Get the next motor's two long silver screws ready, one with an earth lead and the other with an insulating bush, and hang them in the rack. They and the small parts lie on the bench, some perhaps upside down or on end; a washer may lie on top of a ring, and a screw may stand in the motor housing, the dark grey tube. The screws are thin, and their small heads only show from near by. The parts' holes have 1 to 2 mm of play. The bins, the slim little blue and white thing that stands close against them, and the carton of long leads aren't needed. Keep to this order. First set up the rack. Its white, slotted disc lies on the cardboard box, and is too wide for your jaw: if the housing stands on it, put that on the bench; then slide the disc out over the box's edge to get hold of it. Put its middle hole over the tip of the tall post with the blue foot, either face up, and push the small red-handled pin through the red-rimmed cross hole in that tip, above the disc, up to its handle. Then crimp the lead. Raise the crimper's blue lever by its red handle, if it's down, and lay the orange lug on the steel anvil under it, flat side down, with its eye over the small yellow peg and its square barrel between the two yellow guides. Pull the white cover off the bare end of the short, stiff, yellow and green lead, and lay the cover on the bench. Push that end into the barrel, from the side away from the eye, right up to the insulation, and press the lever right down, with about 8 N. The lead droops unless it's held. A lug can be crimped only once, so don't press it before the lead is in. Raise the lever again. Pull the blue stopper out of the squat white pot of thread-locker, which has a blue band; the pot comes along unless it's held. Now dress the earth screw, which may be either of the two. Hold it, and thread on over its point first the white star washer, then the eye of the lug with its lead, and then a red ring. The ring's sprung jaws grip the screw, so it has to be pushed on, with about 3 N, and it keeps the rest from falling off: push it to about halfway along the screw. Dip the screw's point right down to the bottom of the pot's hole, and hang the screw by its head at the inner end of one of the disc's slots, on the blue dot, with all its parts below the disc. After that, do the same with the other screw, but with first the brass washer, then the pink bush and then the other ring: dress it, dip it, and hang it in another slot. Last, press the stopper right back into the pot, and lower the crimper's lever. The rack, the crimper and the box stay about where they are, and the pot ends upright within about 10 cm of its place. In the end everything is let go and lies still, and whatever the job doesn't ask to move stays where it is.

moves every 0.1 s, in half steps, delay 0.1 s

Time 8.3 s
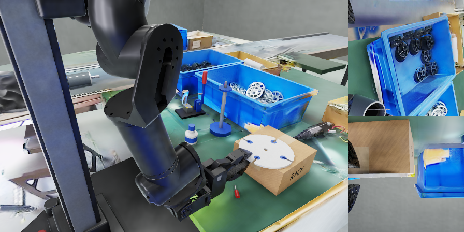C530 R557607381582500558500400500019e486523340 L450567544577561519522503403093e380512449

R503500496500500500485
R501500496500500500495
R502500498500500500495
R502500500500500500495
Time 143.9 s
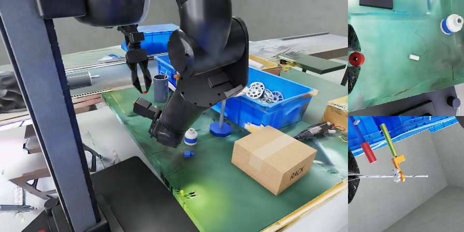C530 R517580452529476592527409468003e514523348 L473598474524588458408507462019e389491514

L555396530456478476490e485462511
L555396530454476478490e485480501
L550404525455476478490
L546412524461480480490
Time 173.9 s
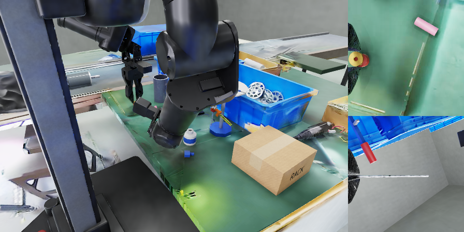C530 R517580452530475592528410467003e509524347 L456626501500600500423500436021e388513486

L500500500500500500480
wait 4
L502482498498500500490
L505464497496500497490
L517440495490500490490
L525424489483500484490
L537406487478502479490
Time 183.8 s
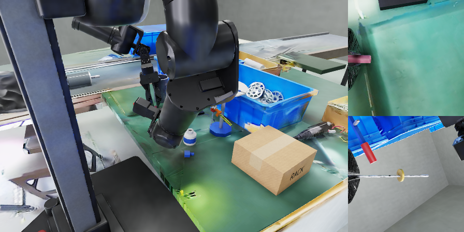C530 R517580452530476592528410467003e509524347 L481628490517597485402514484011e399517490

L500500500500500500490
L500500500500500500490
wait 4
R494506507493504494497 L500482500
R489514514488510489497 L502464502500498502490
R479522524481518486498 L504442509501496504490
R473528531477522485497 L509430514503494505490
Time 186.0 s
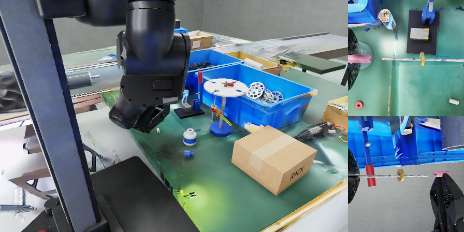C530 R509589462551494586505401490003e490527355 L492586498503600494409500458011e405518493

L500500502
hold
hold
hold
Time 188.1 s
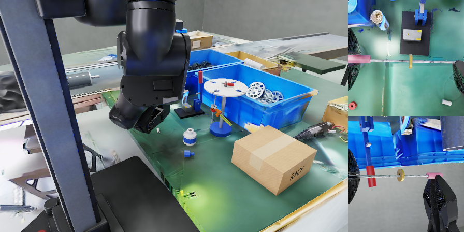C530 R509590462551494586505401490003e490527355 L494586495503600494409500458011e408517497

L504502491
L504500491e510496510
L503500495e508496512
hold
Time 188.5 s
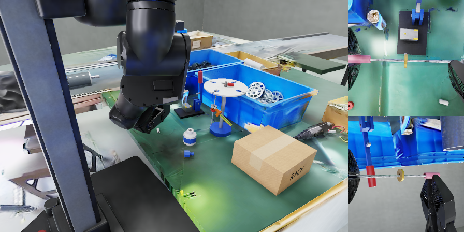C530 R509590462551494586505401490003e490527355 L495586493503600493409500458011e409517497

hold
hold
L502502492
L506504483
L516506461
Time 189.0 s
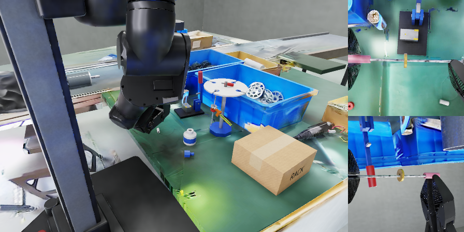C530 R509590462551494586505401490003e490527355 L495586493503600494409500459011e410517498

L524506446e535514489
L529508430e544516485
L531508429
L528508432
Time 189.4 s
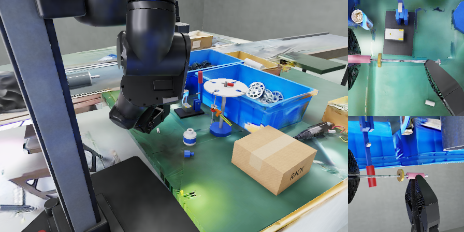C530 R509590462551494586505401490003e490527355 L500587483503600494409501458011e416520495

L524508444
L512504470500502502515
L505502487500502502515e516496510
L502500498500500500513e509494514
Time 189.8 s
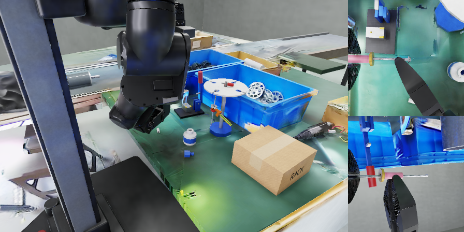C530 R509590462551494586505401490003e490527355 L503588474503600494409500459012e421522490

L500500502502500500506
hold
hold
hold
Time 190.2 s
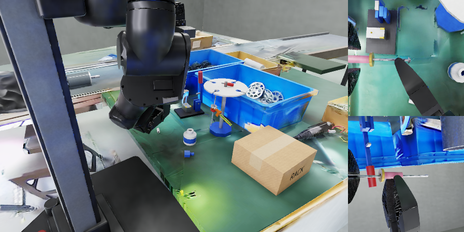C530 R509590462551494586505401490003e490527355 L503588474502600494409500459025e422522492

hold
L494486509
L488472520
L477462540504498499500
L471458551506498499500
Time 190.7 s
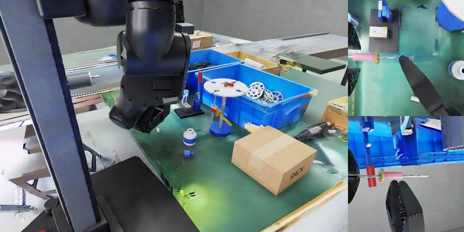C530 R509590462551494586505401490003e490527355 L502586475502600494409499459025e421521493

L456460562510498502500e467458560
L444464572512498502500e459450567
L429468583518500504500
L420474589520500504500
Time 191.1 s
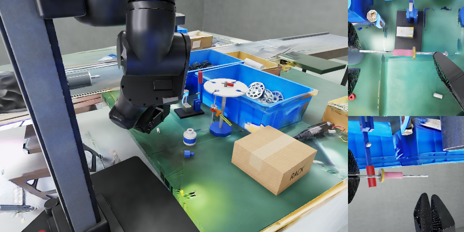C530 R509590462551494586505401490003e490527355 L494578487501600499409501458025e415514504

L408494589523502505505
L402510588527504508505
L396538566528508512507
L397558552530512512500
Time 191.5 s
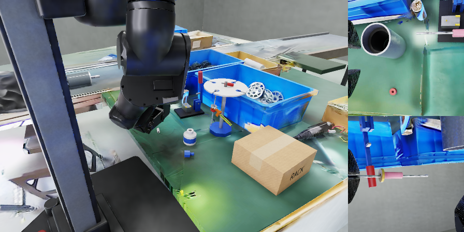C530 R509590462551494586505401490003e490527355 L478576504499599516409505460028e401503511

L402588518527516516505
L413602498525516517500
L440612467517516516500
L459614453514516513500
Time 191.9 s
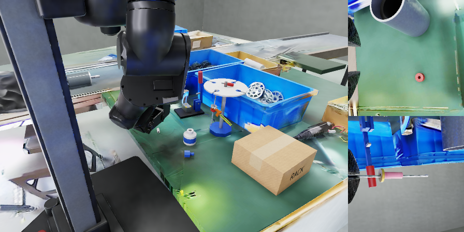C530 R509590462551494586505401490003e490527355 L460593511494592538404505472034e394503507

L478602448508514510500
L486590448507512508500
L498568461505508505500
L495554466503506505500
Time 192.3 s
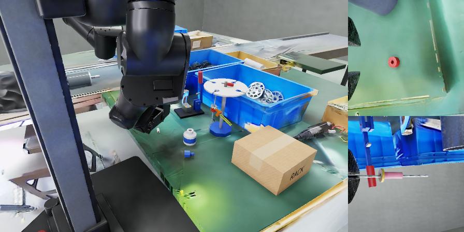C530 R509590462551494586505401490003e490527355 L456612502492589545402501481034e397513496

L499528485
L497510493
hold
hold
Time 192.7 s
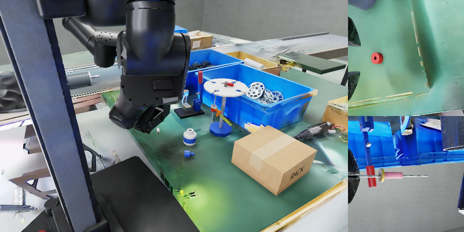C530 R509590462551494586505401490003e490527355 L456617499492588546401500483034e399516492

hold
L500520500
L502538500
L499546504
L500546508
L500532510
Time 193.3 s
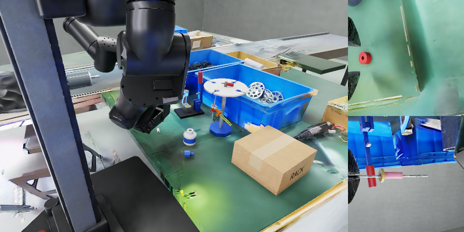C530 R509590462551494586505401490003e490527355 L456625499492588546401500484034e401518489

L501518506
L501508504
L502502502
L502500502500500500466
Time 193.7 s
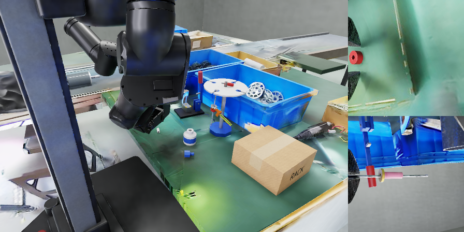C530 R509590462551494586505401490003e490527355 L456628499492588546401500484034e402520487

L502500502500500500466
L502500502500498500475
L502498502500498500482
L502498502500500500482
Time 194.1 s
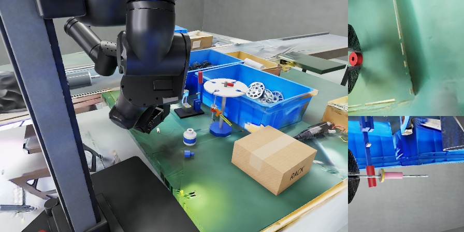C530 R509590462551494586505401490003e490527355 L456628499492588546401500483019e402519488

L502500502500500500482
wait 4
L498482502497500504490
L493464503494500509490
L493450505484498517490
L489446504474498525490
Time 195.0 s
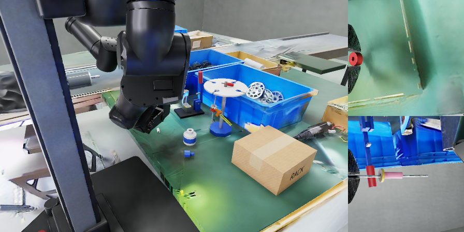C530 R509590462551494586505401490003e490527355 L455625500488589544402496483019e402518490

L496442509464494527490
L496444509457492528490
L509446508457488520490
L514452503456486513490
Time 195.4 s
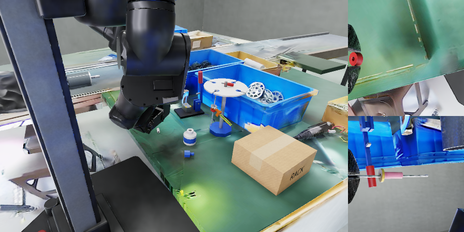C530 R509590462551494586505401490003e490527355 L451614498465593514407467484019e403510504

L523454497454482505490
L531456498455478499490
L545454499455476491490
L556452497452472484490
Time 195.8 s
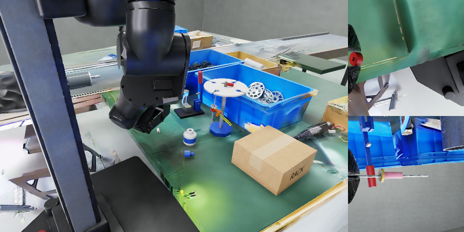C530 R509590462551494586505401490003e490527355 L455605494463590476410459486019e404505511

L573448505452468476490
L581448511454466468490
L588452520459466461490
L585458524464466458490
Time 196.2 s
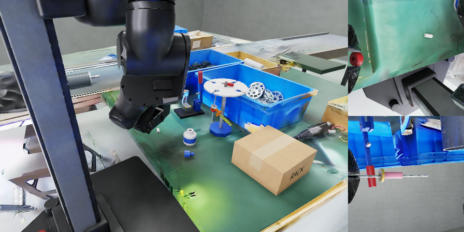C530 R509590462551494586505401490003e490527355 L469595492485581443407469481019e404502513

L580466527470470459490
L572474527473472462490
L559482519482478470490
L547490510489484475490
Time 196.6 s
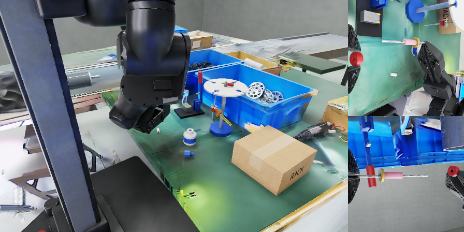C530 R509590462551494586505401490003e490527355 L487586497524563426407493464019e406505511

L532494492493492484490
L520502484495496495490
L511502486
L504502491
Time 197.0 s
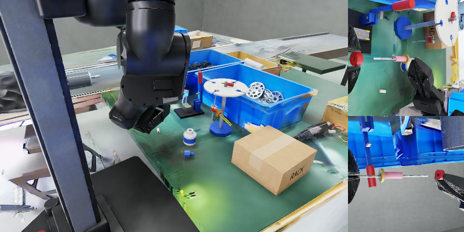C530 R509590462551494586505401490003e490527355 L493585497533557425409500459019e408508509

L501502496
L501502496
L499502496
L499502496
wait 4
L504500491
L508500483
L510500480
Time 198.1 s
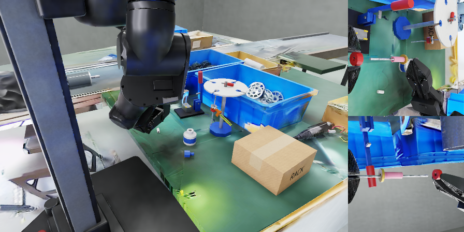C530 R509590462551494586505401490003e490527355 L494586495534556425409499459019e408509508

L510500480
L507500487
L501500494
hold
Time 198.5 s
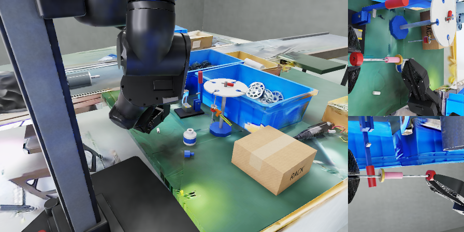C530 R509590462551494586505401490003e490527355 L495586492533556424409500459019e408509507

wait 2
L500498498
L501498496
L501500496
L500502498
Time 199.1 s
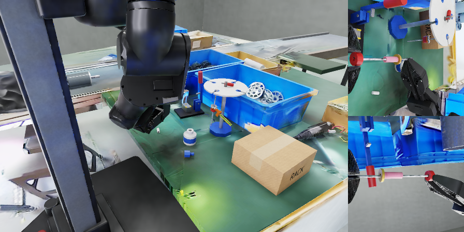C530 R509590462551494586505401490003e490527355 L496585491534556424409500459019e407509507

L503500496
L504500493
L504500489
L504502491
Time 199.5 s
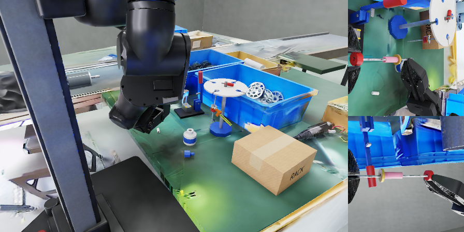C530 R509590462551494586505401490003e490527355 L496586491533557425409500459019e407509507

L503500495
hold
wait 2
L504500489
L508502481
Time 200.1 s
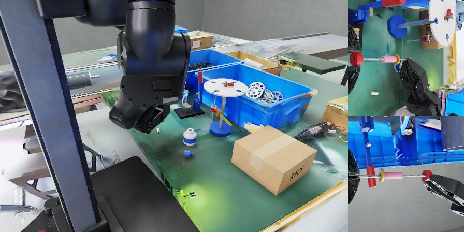C530 R509590462551494586505401490003e490527355 L496586490533556425409500459019e407510507

L513504466
L519504459
L521504449
L521504449
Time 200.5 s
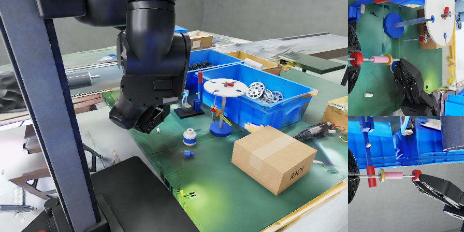C530 R509590462551494586505401490003e490527355 L499587484534557425409500459019e407511505

L518504453
L516504461
L509502477
L502500490
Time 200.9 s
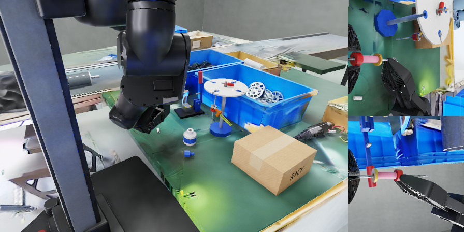C530 R509590462551494586505401490003e490527355 L503588476533556425409500459019e408513503

L500500500500500500516
L500500500500500500516
L500500500500500500514
L500500500500500500506
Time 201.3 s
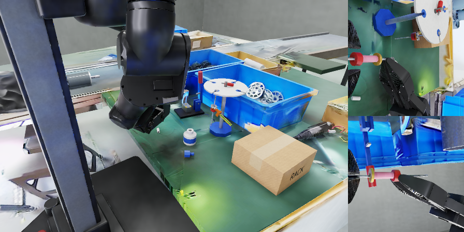C530 R509590462551494586505401490003e490527355 L503588475533556424409500459028e408513503

hold
hold
hold
R502492492496492489498 L489496522
R503482484492486478497 L478494545
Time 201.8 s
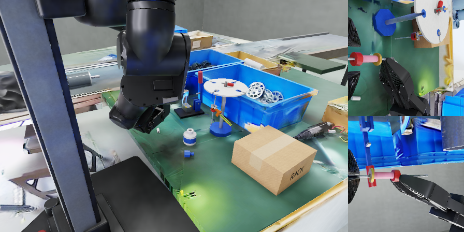C530 R509590462551494586505401490003e490527355 L503588475533556424409500459034e408513503

R510476473485478464498 L468494577
R508470471482470457498 L465492591
R512470464482466451498 L470492586
R513470460481462445498 L476494575
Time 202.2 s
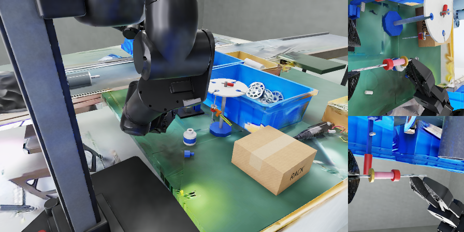C530 R509584457532493595479402499003e502524345 L497586487533556424408499460034e407510506

R513474460479462443498 L487496542
R517478459479462443498 L496498520
R515482458479462445498 L499498504
R519484459479462443498 L499498504
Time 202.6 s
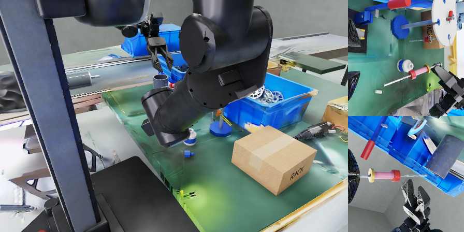C530 R510580449502501600442419502003e520515334 L494585494533556424409499459034e408509507

R516486461481462443498 L499498504
R520486461481462443498 L499498504
R523490460479462443497
R524490462479464443498
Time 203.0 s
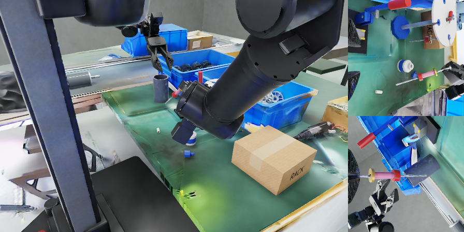C530 R512578440477520595415448491003e536501327 L494585494533556424409500459034e408509508

R524492464481464443498
R521494466483464445497
R522498472486468452498
R517498475489472457498
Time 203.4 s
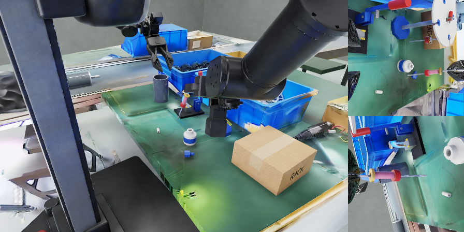C530 R514579431466545583406481471003e544486322 L494585494533556424409500459034e408509508

R514500482491480465498
R513502486493484474497
R509498496497492487498
R508496500
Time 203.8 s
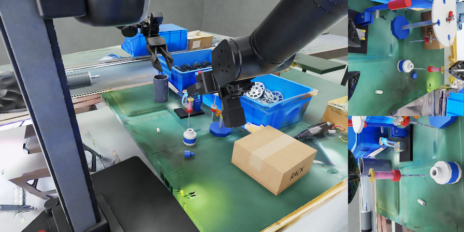C530 R516580427465557574409499459003e546480320 L494585494533556424409500459034e408509508

R505496503
R506500501
R506500501
R504498501
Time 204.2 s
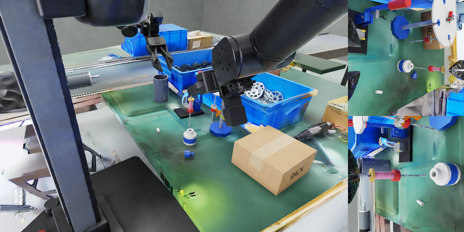C530 R516580427466558574409500458003e546479320 L494585494533556424409500459034e408509508

hold
hold
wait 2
R500508500
R500516500496500499498
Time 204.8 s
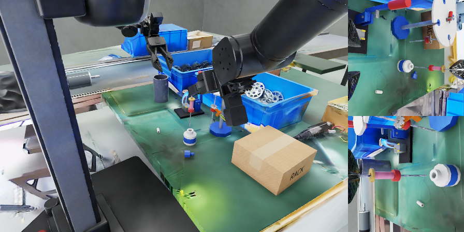C530 R517580427466558574409500458003e546479320 L494585494533556424409500459034e408509508

R498524500
R496524501
R496530499
R495534497
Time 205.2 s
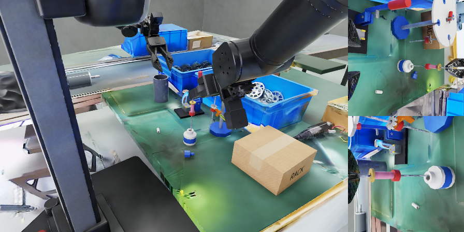C530 R517584428467559573409500458003e546482322 L494585494533556424409500459034e408509508

R495534497
R495532497
R493524496
R493518496
